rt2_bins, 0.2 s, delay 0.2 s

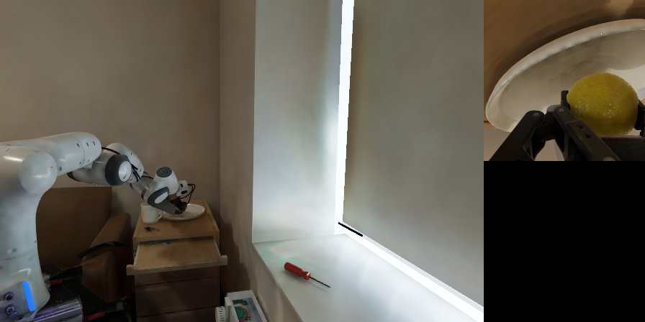R 831 374 46, 55 40 -73, -31 91 27, 58. Camera -202 -843 539, 79 60 -14, 60 -80 1

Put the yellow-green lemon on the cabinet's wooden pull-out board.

0 107 94 133 128 129 128 203
